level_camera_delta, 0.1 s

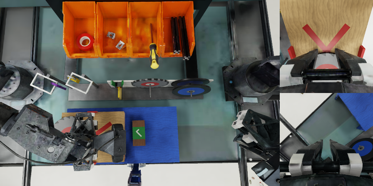R 278 441 -58, -17 96 -20, -77 0 64, 17. L -145 542 -57, 0 100 0, 3 0 -100, 40. Camera 682, 2 99 16, 100 -2 0

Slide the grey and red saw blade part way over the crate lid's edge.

R500500500500500500501 L501485496499500499486
